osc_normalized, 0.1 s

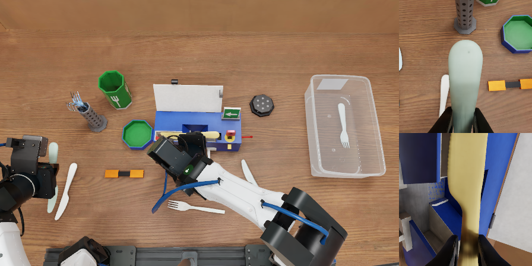R 324 -21 108, 74 -16 -65, 67 12 74, 17. L 212 323 212, 57 -6 -82, -9 -100 0, 17. Camera 53 -32 861, 35 1 -94, -1 -100 -1

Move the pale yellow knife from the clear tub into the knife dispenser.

[0.001, 0.010, -0.030, 0.004, -0.003, 0.001, 0.77, 0.000, 0.000, 0.000, 0.000, 0.000, 0.000, 0.78]
